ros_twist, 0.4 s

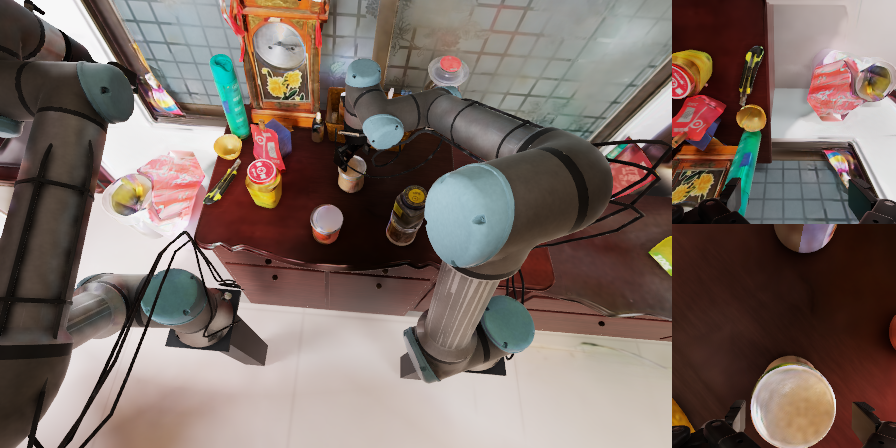R 459 -15 123, 0 0 -100, -74 67 0, 87. L 368 498 427, 49 0 -87, 0 100 0, 87. Camera -184 7 957, 46 2 -89, 8 -100 2

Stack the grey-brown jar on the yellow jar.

right_twist: {linear: {x: -0.018, y: -0.020, z: -0.045}, angular: {x: 0.00, y: 0.00, z: 0.00}}
right_gripper: {position: 0.088}
left_twist: {linear: {x: 0.000, y: 0.000, z: 0.000}, angular: {x: 0.00, y: 0.00, z: 0.00}}
left_gripper: {position: 0.088}
